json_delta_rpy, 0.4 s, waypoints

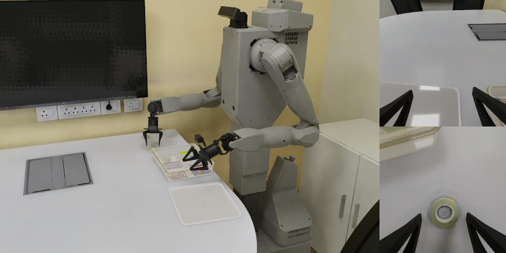R 469 -281 40, 13 33 -93, 96 -29 4, 67. L 441 241 145, 93 0 -37, 0 -100 0, 90. Camera 973 1693 888, -33 -88 -34, -94 35 0

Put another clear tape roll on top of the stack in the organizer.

{"right": {"position": {"x": 2.7, "y": -3.1, "z": -23.3}, "rotation": {"roll": 0.5, "pitch": 2.1, "yaw": 1.4}}, "left": {"position": {"x": 1.3, "y": 2.4, "z": 1.0}, "grip": 0.99}}
